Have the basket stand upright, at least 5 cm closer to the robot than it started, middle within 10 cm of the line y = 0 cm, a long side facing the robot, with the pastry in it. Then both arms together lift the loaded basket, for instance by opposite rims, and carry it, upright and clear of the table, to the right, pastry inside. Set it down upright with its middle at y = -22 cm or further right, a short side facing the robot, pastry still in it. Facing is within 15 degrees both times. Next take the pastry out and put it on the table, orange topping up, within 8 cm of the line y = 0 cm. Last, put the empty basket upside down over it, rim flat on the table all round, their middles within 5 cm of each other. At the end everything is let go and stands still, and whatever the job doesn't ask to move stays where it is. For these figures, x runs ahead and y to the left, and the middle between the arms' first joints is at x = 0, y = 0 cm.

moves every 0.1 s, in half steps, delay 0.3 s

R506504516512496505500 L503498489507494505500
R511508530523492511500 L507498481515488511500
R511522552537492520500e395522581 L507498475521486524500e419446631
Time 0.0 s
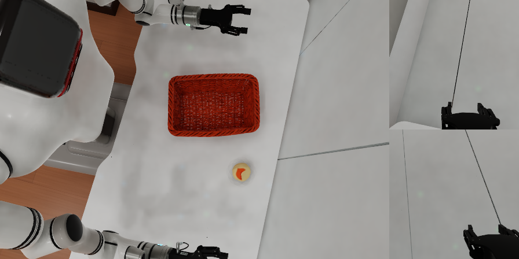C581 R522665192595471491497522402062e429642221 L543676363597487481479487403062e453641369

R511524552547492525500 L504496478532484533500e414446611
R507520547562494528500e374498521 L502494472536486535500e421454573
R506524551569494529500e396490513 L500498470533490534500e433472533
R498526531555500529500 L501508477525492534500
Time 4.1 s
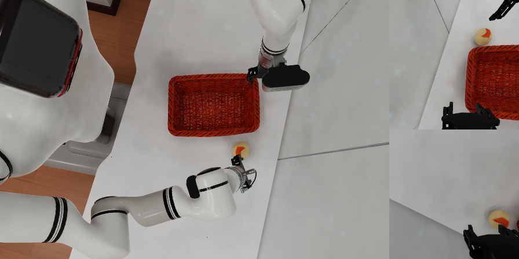C581 R540697253534593512466501594062e462626227 L554687320514599500401514497050e504601359

R489502526503470497500e501492475 L493516498
R493506525504470496500 L497520500
R494516529503470495500 L499524501
R503534524501484499500 L501528501
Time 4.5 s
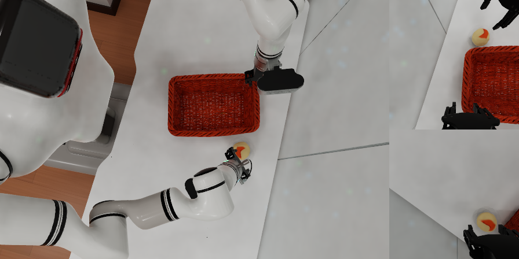C581 R538698260532593520446500584062e462626225 L552689319514599500401514497042e503603359

R510544520 L503530503
R512538519 L503526503
R508518515 L503514503
R507516510 L503512503
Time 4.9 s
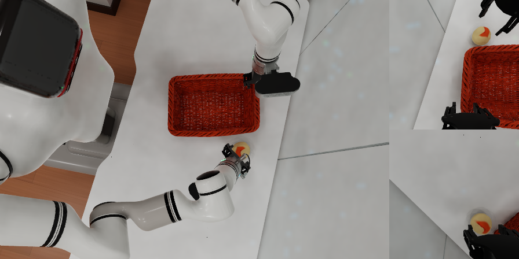C581 R537703264530592526434500575062e462625225 L552694319514599500401514497042e503605358

R509518510e511488503 L503514503
R508518512e511488503 L501514501
R511510506 L503512503
R507512505 L503510503
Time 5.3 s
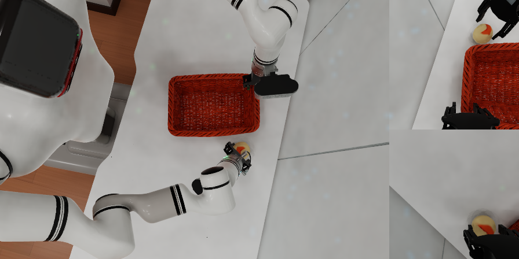C581 R539709266530592527433500575062e464625229 L552697319514599500401514497042e502606357

R504512507 L503508503
R505512509 L504508502
R505510509 L504508502
R502506509 L503504500
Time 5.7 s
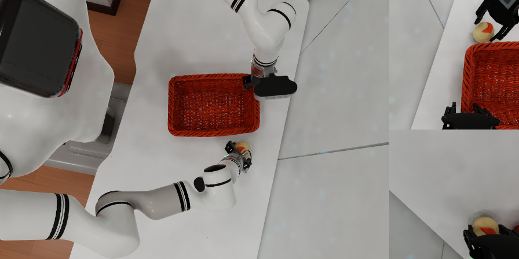C581 R540712267530592526433500575062e466623231 L552699319514599500401514497042e502607356

R503502506
R501500504
R501498504
hold
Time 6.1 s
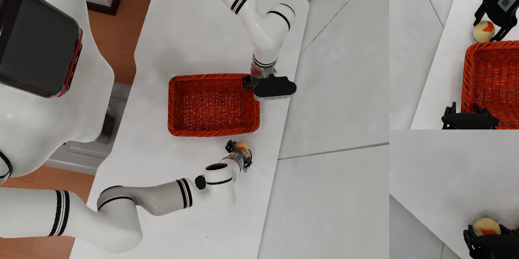C581 R541714268530592526433500575062e467622233 L552701319513599500401513497042e502608355

hold
hold
hold
hold
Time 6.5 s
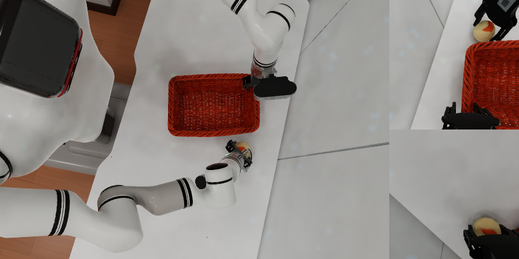C581 R541714268530592527433500575062e467622233 L552701319514599500401514497042e502608355

hold
R500500500500500500475 L500500500500500500460
R500500500500500500475 L500500500500500500460
R500500500500500500484 L500500500500500500471
R500500500500500500490 L500500500500500500486
R500500500500500500490 L500500500500500500486
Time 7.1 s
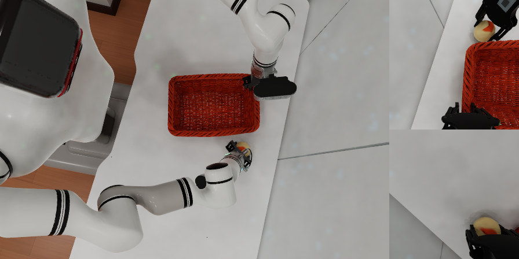C581 R541714268530592527433500575051e467622233 L553700319514599500401514497022e502608355

R500500500500500500490 L499500501500500500486
R500472500
R500444500
R495418491499496499490
R487406488497494500490
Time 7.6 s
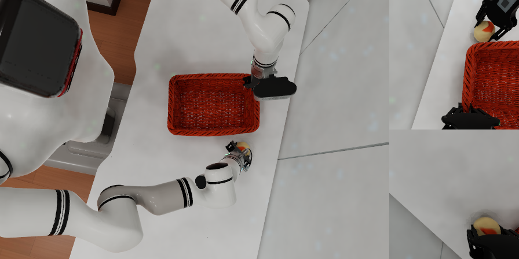C581 R541712269530592527433500575049e467622232 L553700319514599500401514498015e502608355

R469404493497488500490 L494500503500496500490
R452408497496484501490 L490500504500494500490
R438448499497482503490 L468496510500480500490
R435484502499478501490 L450492516500466500490
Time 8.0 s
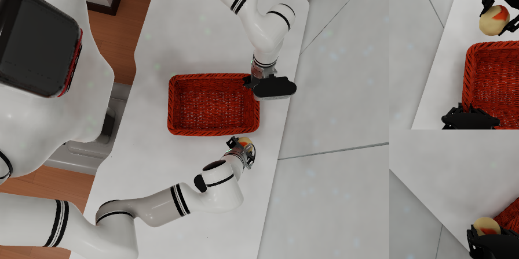C581 R539694271529591529430500572049e466621225 L552700319514599500401514497015e501608356

R432504502498480504490 L438496521501466501490
R439504504499482501490 L438500523501466501490
R443504505499484501490 L434502516500464500490
R443506505499484501490 L431502513501464499490
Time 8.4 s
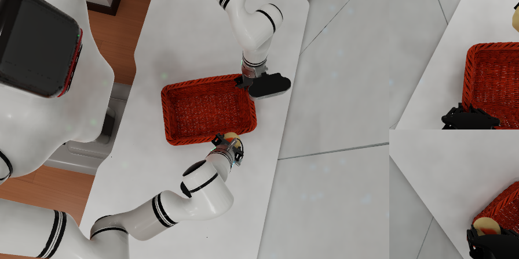C581 R527684272524592531420500561049e464621219 L545699320514599502403514479015e499610362

R446504505500484500490 L427502509501466501490
R445504504500484503490 L423504504501466501490
R446504503500486503490 L422504500500464500490
R449504506500486500490 L419502497500466500490
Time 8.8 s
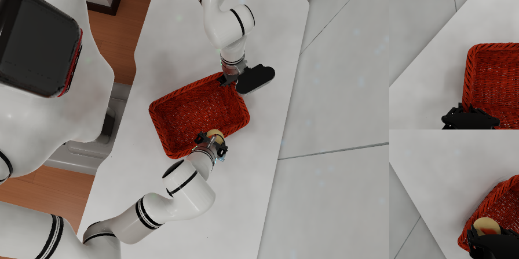C581 R515684274520592534413501550049e459624216 L531699323513599506413514453014e494615368

R449504506500486500490 L420502494500466500490
R449504506500486500490 L418502490499464501490
R450504504500486500490 L416502484499464501490
R450504504501486501490 L413502481499466501490
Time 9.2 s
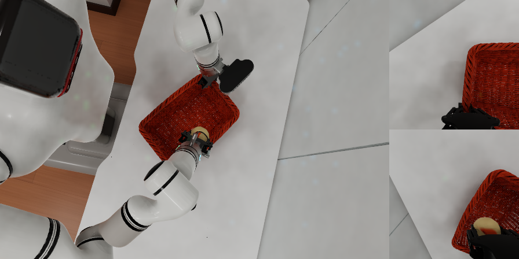C581 R505684276516592536408500540049e455627213 L515699324511599510429515431014e489622369

R450524504501486501490 L411502475499466501490
R450544504500488500490 L412502474499466501490
R457570503500492500490 L417504470499468501490e481520458
R463586506501492501490 L420508467499468501490e490514458
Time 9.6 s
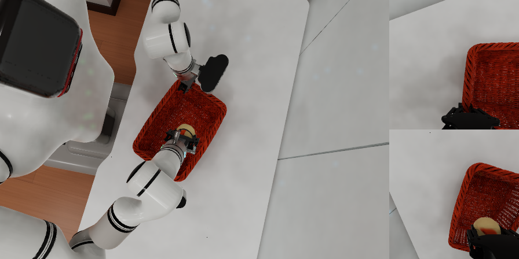C581 R495685278512591539404501529049e450629211 L498699321507599512451514414014e483629365

R477582502 L456504478500484500490
R493570501 L484500488
R500552500 L495500494
R497538500 L496500496e533478500
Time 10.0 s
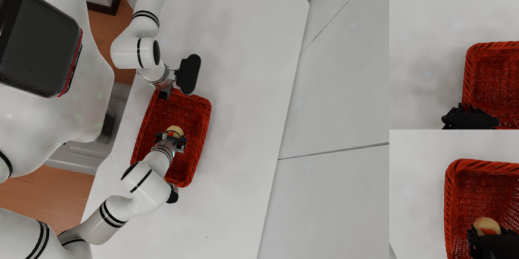C581 R487699279509591539402501522049e442634211 L482701317504599513473514405014e478634358

R500528500 L497500497e540472502
R499522499 L502500496
R497512500
R497504500e503494492 Le510492499
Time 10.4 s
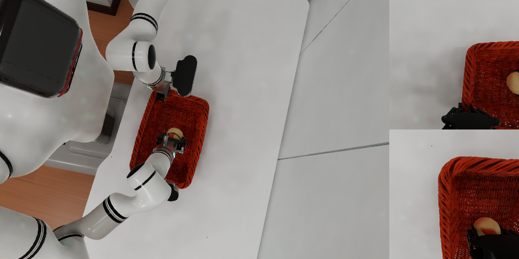C581 R486709279509591540402500522049e438636212 L481701316504599514475514404014e480633357

Re506494492 Le511492501
hold
hold
hold
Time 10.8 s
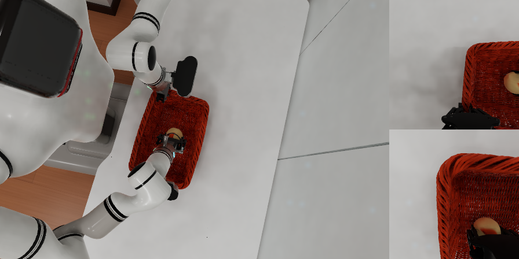C581 R486711280509591540403500522049e438636212 L481701316504599514474514405014e483631357

R499500499500500500515 L499498499499500501540
R499500499500500500515 L499498499499500501540
R499486493500500500510 L522480504500500500540
R496472487 L546462510500500500522e551454509
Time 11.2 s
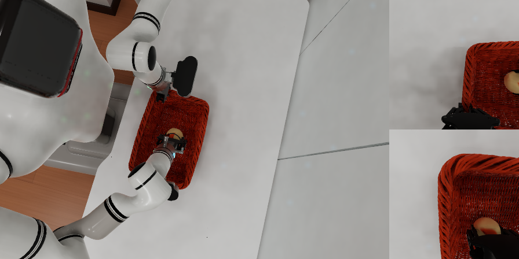C581 R486711279509591540402500522050e439636212 L481701316504599513474514405017e483631357

R496456477 L578448506501516501508e569430514
R494446473 L601442496500534503500
R495442470496500501500 L600464483497542505500
R489444470 L586486477497546508500
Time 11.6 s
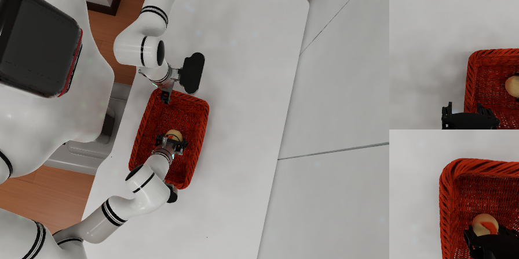C581 R485707278509591540402500522062e439635210 L486696316503599513471513405061e488626358

R478448472493502504500 L570496470497546508500
R466454468487502506500 L559496466495546507500
R455466476483500508500 L543496464495548507500
R446480481483502508500 L536496462495548507500
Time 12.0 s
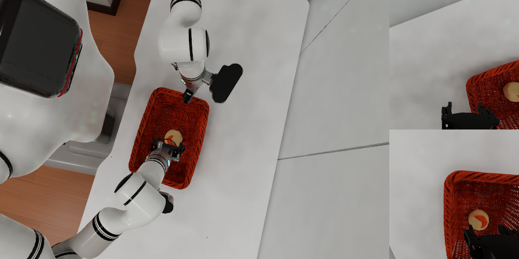C581 R483695273508592538403499523062e440631205 L505690313501599511440510420061e498614359

R438494488484500509500 L525498459494548508500
R438504491484500509500 L518498457494548508500
R438506494484502506500 L508496452494548508500
R438508497486502505500 L503496449493548507500
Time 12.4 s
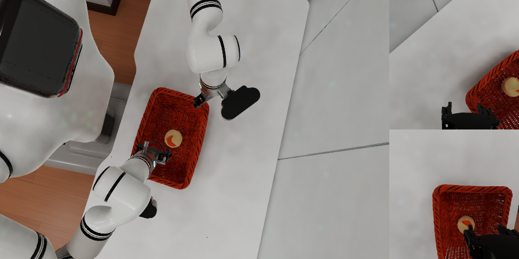C581 R473689268503596527404496526062e444629205 L514691306499600509415504448061e501608354

R451506499491500505500 L495498443493550507500
R463504498496500504500 L491498441494550505500
R483502499 L480498432493550507500
R494502500e509490492 L472498426493550507500
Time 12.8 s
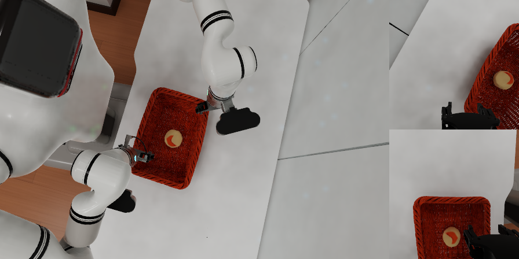C581 R460691266498599517404493528062e444631208 L516691298496600506402497483061e502606347

Re512488489 L470498430493538504500
L471498437494528503500
L483498466497514503500
L491496484
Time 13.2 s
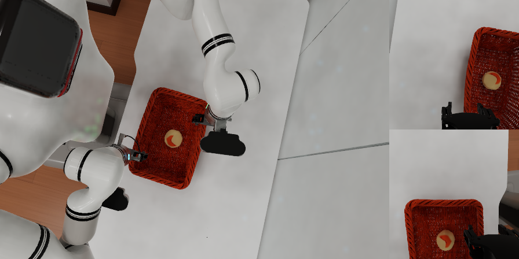C581 R456691266497599516404492529062e444631209 L512691285494600503402494519061e501604336

L499496496
L500496497
L500496497
L500496497
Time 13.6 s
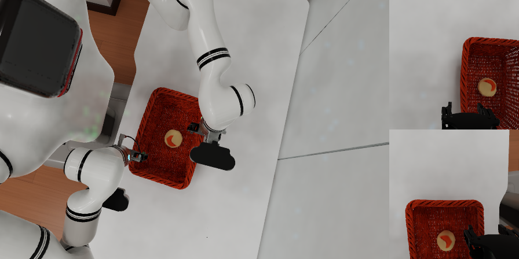C581 R456691266497599515404493528062e445631208 L509691280493600502404493528061e500603330

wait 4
R498518504500500500481 L497518497500502500480
R495534507500502500480 L496534498500502500480
R498526504500504500488 L494530500501502499487
R498520504 L497526503
R500524506 L499526501
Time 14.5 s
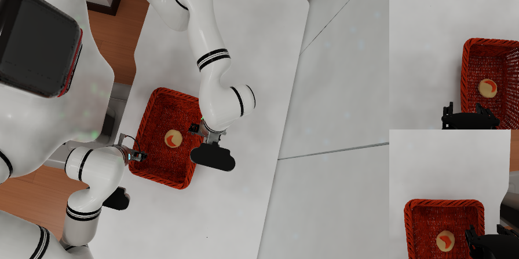C581 R456694267497599515404493528050e444631208 L509693279493600502404493529050e499604330

R498524504 L497528503
R500518503 L497524503
R500516503 L497520503
R500516503 L498518504
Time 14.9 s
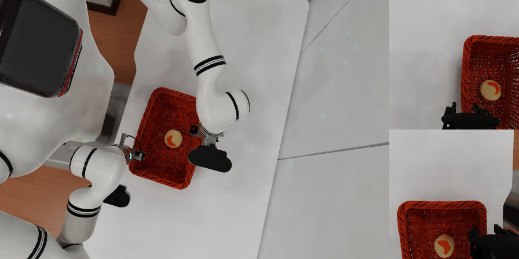C581 R456699267497599515405493529043e441632208 L509698279494600502405493529042e498606329

R498514504 L498518504
R500514503 L500518503
R500510503 L499514501
R500506500 L499508501
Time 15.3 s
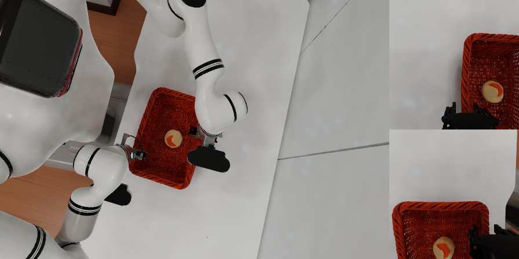C581 R456702268497599515405493529043e440633208 L508701279493600502405493529042e497608328

L500504503
L501504504
L501504504
L500504503
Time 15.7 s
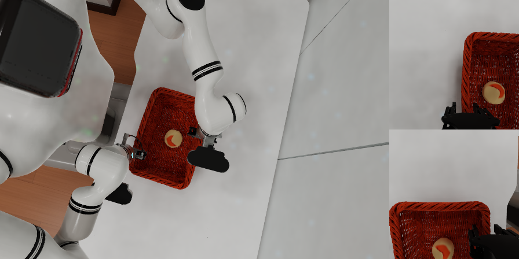C581 R456703268497599515405493529043e439633208 L508703279493600502405493529042e496608328

hold
Le504492502
Le505492503
L502496496
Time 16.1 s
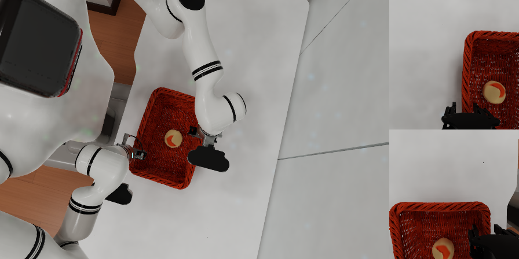C581 R456704268497599515405493529043e439633208 L508703279493600502405493529042e496608328

hold
hold
hold
hold
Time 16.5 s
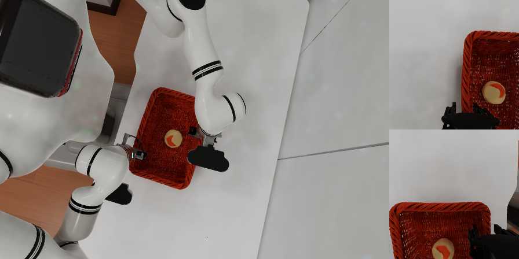C581 R456704268497599515405493529043e439633208 L508703279493600502405493529042e497608328

hold
hold
R499500501500500500460 L500500500500500500460
R500500500500500500460 L500500500500500500460
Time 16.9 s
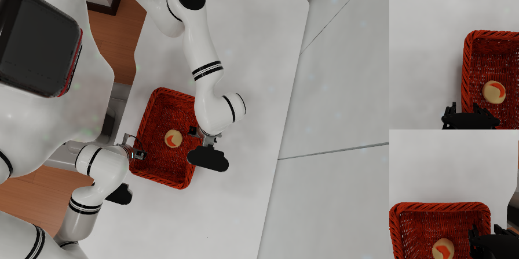C581 R456704268497599515405493529043e439633208 L508703279493600502405493529042e497608328

R500498500500500500471 L500500500500500500471
R500500500500500500487 L501500501500500500485
R500500500500500500486 L501500501500500500485
R500500500500500500486 L501500501500500500485
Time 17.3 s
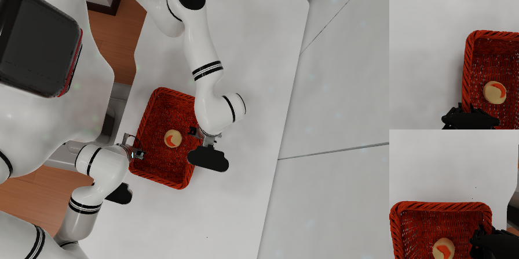C581 R456704268497599515405493529015e439633208 L508703279493600502405493529016e497608328

R499474499 L501474501
R500450497 L500450500
R505444466499484499490 L500442497500486500490
R506448438499470499490 L495446491500472500490
R509470423497468500490 L491468487500468500490
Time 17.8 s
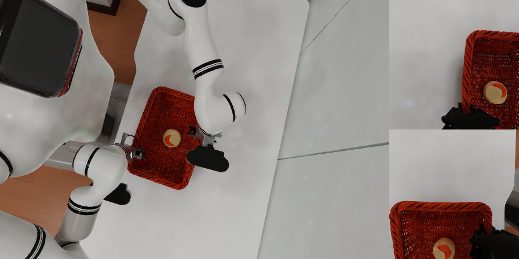C581 R455700268497599516405493530015e440632207 L508700279493600502405493529016e498606329

R511490423497470500490 L488488487500470500490
R509498444499480501490 L491496490499480499490
R510500443499480501490 L487500488499478499490
R514502431500472500490 L482502489501470501490
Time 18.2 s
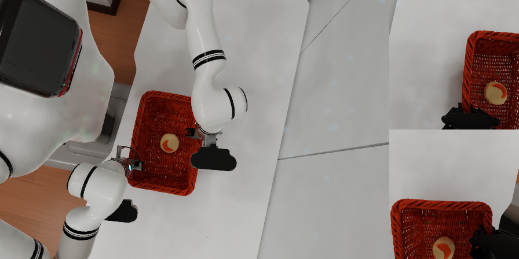C581 R457692257495599515401493509015e442625199 L506692277493600501401493509016e500603331

R510500445499480499490 L485502489499478501490
R510500445497480500490 L481500488499478501490
R516500434499470501490 L477502486501470501490
R514500450499482501490 L484502488500480500490
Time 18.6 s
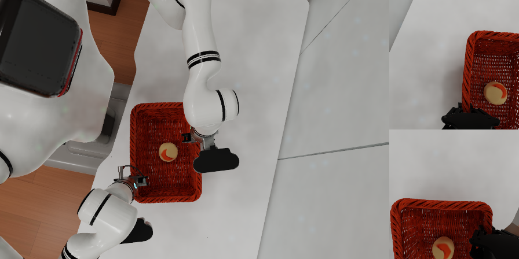C581 R459691246492599514401493490015e439618190 L504691275493600499401493490016e500604331

R516500448497482500490 L480500486500478500490
R522500435499470499490 L473500484500468500490
R517500453499482499490 L480502486500480500490
R518500454499480501490 L477502486500480500490
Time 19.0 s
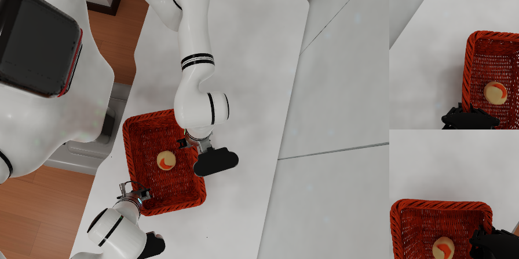C581 R461691236489599512404493472015e437612186 L501691272494600498404493472015e499605330

R526500439500468500490 L467502481501468501490
R531498432499466499490 L465500473500466500490
R532498434497466500490 L462500472500466500490
R533498438497464500490 L459500469500466500490
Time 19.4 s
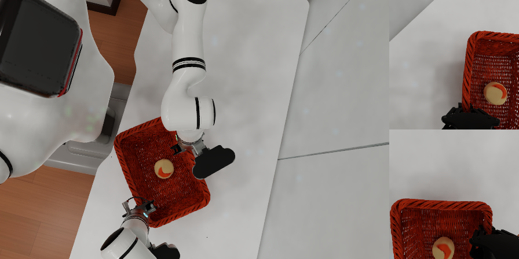C581 R465692225487599510412493453015e436607183 L496691269494600497412493452015e498606328

R535498440499464499490 L455500468500466500490e489492470
R533500444499464499490 L454500466500466500490e488486465
R536500447499464499490 L457500464500466500490
R535500450497464500490 L453500459499466501490
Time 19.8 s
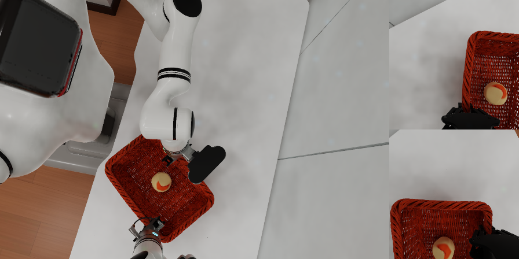C581 R471692213485599506429493430015e439603182 L489691263495600495429493430015e495608324

R535498452497464500490 L451500458500466500490
R534508457499464499490 L450510456500466500490e467484449
R530514462499468499490 L453516459500470500490e466482450
R523512477499480499490 L468510473501482501490
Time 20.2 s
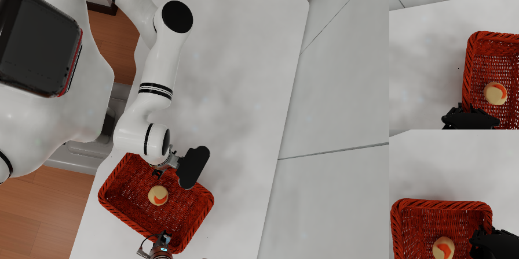C581 R478692202484599502451493413015e443600183 L481691255497600494452493413015e491606316

R515520489499490499490 L480520486500492500490
R510528493499494499490 L483530493
R509530495 L486530494500498503490e491494490
R509524498 L488524495e495488488
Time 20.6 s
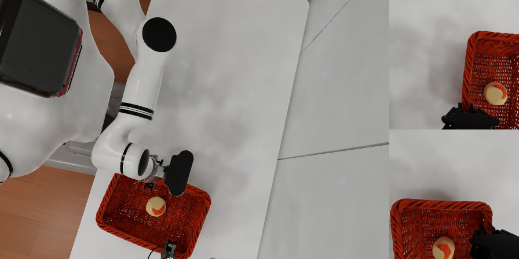C581 R482694196484599498469493405015e446600184 L475694249499600493469493405015e485604308

R507520499500496497490 L486516496
R507516496 L488514495500498503490
R507516496 L485516495
R506516497 L486516496499498501490
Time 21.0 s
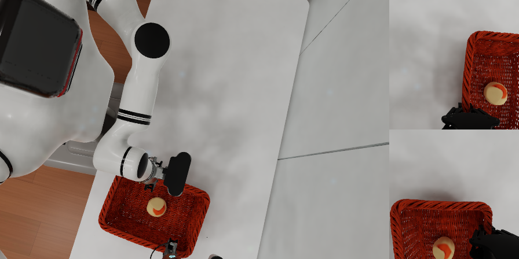C581 R483699195484599498471493405015e447603186 L474699248499600494471494404015e483603306

R507514499499498499490 L486514496
R506510497 L488510495
R506506497 L489504497
R507502499 L492500497
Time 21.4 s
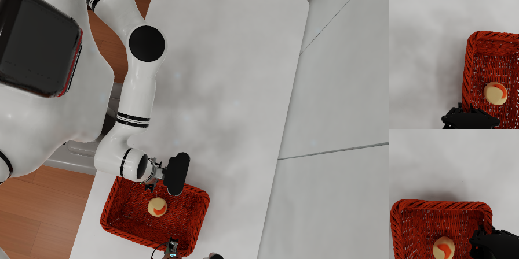C581 R483702195484599498472493404015e447604187 L474702247499600493473493404015e482603305

R507500499 L490500498
R506500497 L490500498
R506500497 L492500497
R507500499 L492500497
